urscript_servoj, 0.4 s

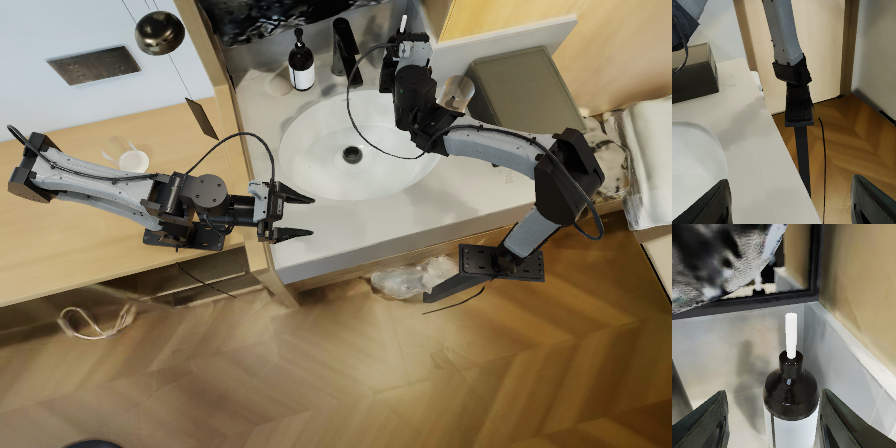R joints 53 98 66 22 47 9, 387 -87 276, 99 11 -12, 10 -99 -2, 49. L joints -96 45 31 4 -9 3, -5 77 272, 6 -98 -17, -100 -5 -8, 60. Camera -237 13 980, 30 1 -95, 8 -100 2
servoj([0.9262, 1.7170, 1.1454, 0.3854, 0.8136, 0.1487]) # right
rq_move(128) # right
servoj([-1.6669, 0.7862, 0.5344, 0.0751, -0.1627, 0.0455]) # left
rq_move(100) # left

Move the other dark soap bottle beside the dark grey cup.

servoj([0.9126, 1.7209, 1.1426, 0.3875, 0.8125, 0.1288]) # right
rq_move(126) # right
rq_move(99) # left
